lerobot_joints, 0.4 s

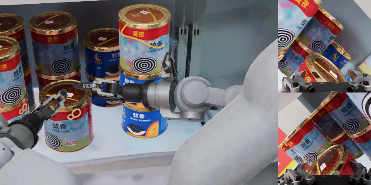R joints -56 87 2 95 47 -5 18, 608 29 186, 94 30 -15, 13 -73 -67, 89. L joints 24 -54 9 -57 -65 25 53, 635 107 186, 42 -89 -15, -64 -41 65, 89. Camera -104 727 819, 51 -67 -55, -80 -60 0
{"right_j1.pos": -55.6, "right_j2.pos": 87.4, "right_j3.pos": 2.1, "right_j4.pos": 94.9, "right_j5.pos": 46.8, "right_j6.pos": -4.7, "right_j7.pos": 17.7, "right_grip.pos": 92, "left_j1.pos": 24.2, "left_j2.pos": -53.6, "left_j3.pos": 8.6, "left_j4.pos": -57.4, "left_j5.pos": -65.2, "left_j6.pos": 24.9, "left_j7.pos": 53.2, "left_grip.pos": 92}

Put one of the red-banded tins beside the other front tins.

{"right_j1.pos": -48.4, "right_j2.pos": 87.3, "right_j3.pos": -3.1, "right_j4.pos": 86.1, "right_j5.pos": 50.6, "right_j6.pos": 1.2, "right_j7.pos": 17.7, "right_grip.pos": 88, "left_j1.pos": 14.4, "left_j2.pos": -62.0, "left_j3.pos": 14.1, "left_j4.pos": -37.5, "left_j5.pos": -60.3, "left_j6.pos": 22.1, "left_j7.pos": 65.1, "left_grip.pos": 88}
